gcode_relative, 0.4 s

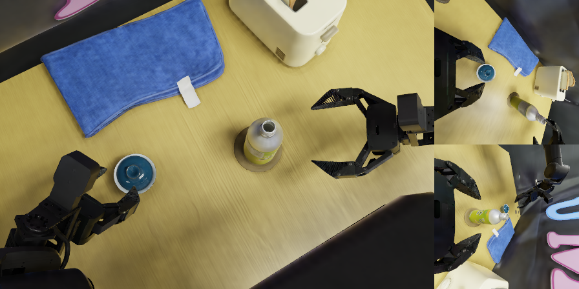R 269 -199 145, 45 79 -42, 87 -50 0, 95. L 354 131 130, 29 -50 -82, -87 -50 0, 59. Camera 165 31 993, 19 -10 -98, -47 -88 0

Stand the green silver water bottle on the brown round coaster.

T2 G91 G1 X-2.8 Y5.1 Z12.4 A0.0 B-0.1 C0.0 S60.1
